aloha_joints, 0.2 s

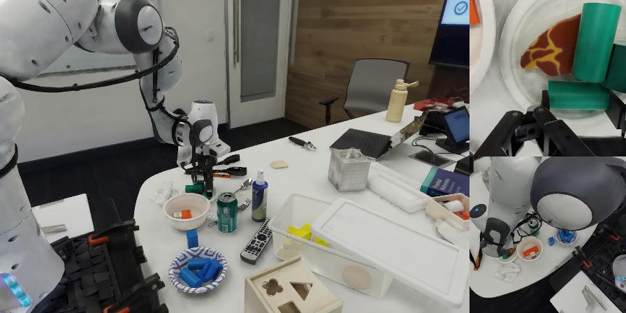R joints 34 62 -1 -94 1 156 55, 543 346 25, 0 0 -100, 40 91 0, 60. Camera 142 -521 628, 46 77 -44, 86 -51 -1
[0.586, 1.081, -0.020, -1.635, 0.019, 2.725, 0.956, 0.68]

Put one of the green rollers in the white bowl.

[0.587, 1.075, -0.020, -1.644, 0.019, 2.726, 0.956, 0.23]
